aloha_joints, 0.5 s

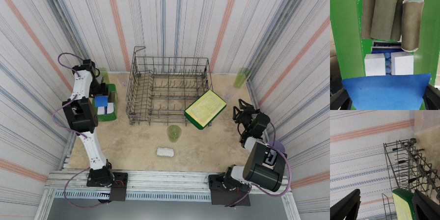R joints -24 76 21 46 -35 96, 364 -364 188, 97 19 -12, -15 16 -98, 56. L joints 12 123 115 -74 1 5, 436 400 140, 14 2 -99, 14 -99 0, 72. Camera -165 10 952, 54 1 -84, 2 -100 0
[0.214, 2.138, 1.999, -1.294, 0.024, 0.086, 0.79, -0.413, 1.329, 0.375, 0.806, -0.617, 1.668, 0.61]

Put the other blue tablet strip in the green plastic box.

[0.213, 2.145, 1.992, -1.352, 0.021, 0.057, 0.74, -0.383, 1.508, 0.275, 1.185, -0.570, 1.682, 0.60]
